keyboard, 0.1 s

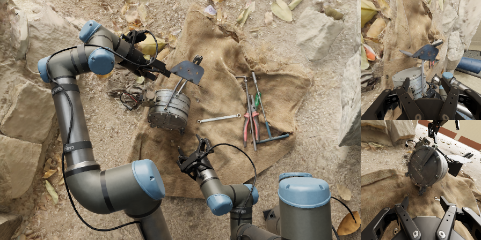R 30 1352 65, -33 61 72, 74 -30 60, 88. L -67 1237 296, 72 62 -31, 64 -77 -5, 88. Camera 1439, 0 99 11, 100 0 0

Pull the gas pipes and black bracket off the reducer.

L> d9 f8 w1 k1 e1
